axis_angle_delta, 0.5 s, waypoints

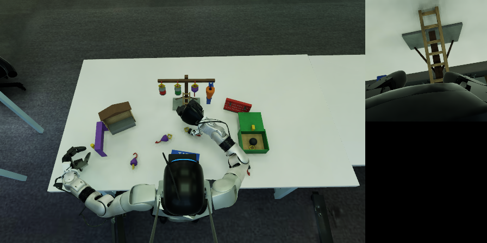R 412 -34 135, 75 -3 -66, 15 98 13, 50, tips -31 56 130, -32 114 125, -56 44 53. L 222 441 81, 73 -68 -6, 68 73 -2, 29, tips 24 64 122, 29 104 124, 53 41 49. Camera -126 -10 995, 48 1 -88, 0 -100 -2

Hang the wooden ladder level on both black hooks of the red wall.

right position: 1.5 1.9 -1.7; rotation: -0.59 -0.55 0.59 13.5; gripper: 5.6; thumb: 0.0 0.1 0.0; index: 0.0 -0.1 0.0
left position: 0.0 0.0 0.0; rotation: -0.94 0.31 -0.14 0.1; gripper: 3.4; thumb: 0.0 0.0 0.0; index: 0.0 -0.1 0.0
